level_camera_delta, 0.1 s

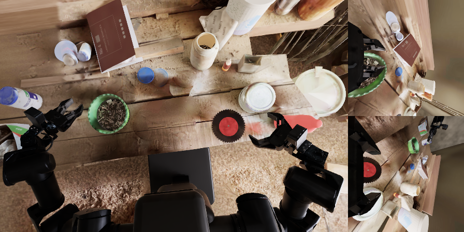R 294 677 14, -61 59 53, 66 0 75, 104. L -454 717 98, 40 53 75, 88 0 -47, 46. Camera 940, -4 100 7, 100 4 0

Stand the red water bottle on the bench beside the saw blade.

R550468494506513506501 L500500500500500500499
